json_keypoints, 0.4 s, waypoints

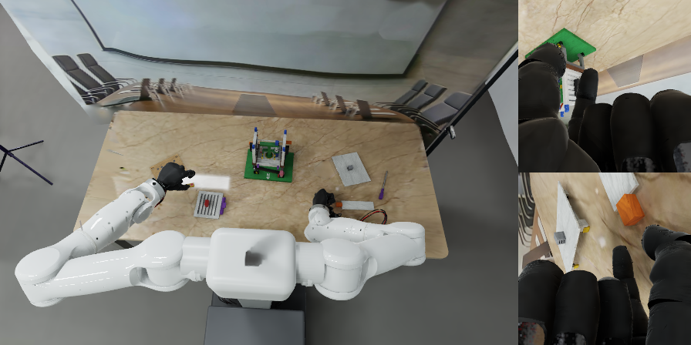R 369 -309 30, 9 -45 -89, -100 -5 -8, 23, tips 9 -130 187, 11 -162 187, -3 -130 114, 11 -124 105, 25 -126 96. L 350 269 240, 8 -45 -89, 97 -17 17, 25, tips -15 140 200, -14 163 188, -25 138 99, -4 131 97, 12 130 94. Camera -166 -34 1308, 47 3 -88, 5 -100 -1
{"right": {"points": [357.7, -255.4, 136.4, 390.0, -308.3, 31.5, 347.4, -310.5, 28.2], "thumb": [8.9, -129.5, 186.8], "index": [11.0, -162.1, 187.5], "middle": [-3.4, -130.3, 114.1], "ring": [11.1, -123.9, 105.2], "little": [25.0, -126.5, 96.5]}, "left": {"points": [340.3, 322.4, 346.8, 372.0, 265.0, 243.8, 327.9, 272.8, 235.9], "thumb": [-15.1, 139.6, 200.3], "index": [-13.8, 162.7, 187.8], "middle": [-24.7, 138.2, 98.8], "ring": [-3.8, 130.5, 97.4], "little": [11.7, 129.6, 93.7]}}

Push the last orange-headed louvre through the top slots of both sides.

{"right": {"points": [363.3, -289.7, 120.4, 398.0, -344.1, 16.6, 352.2, -346.6, 12.9], "thumb": [9.5, -130.0, 186.4], "index": [11.4, -161.3, 187.0], "little": [24.9, -126.5, 96.4]}, "left": {"points": [340.3, 322.4, 346.5, 372.6, 264.8, 243.6, 327.0, 272.9, 235.5]}}
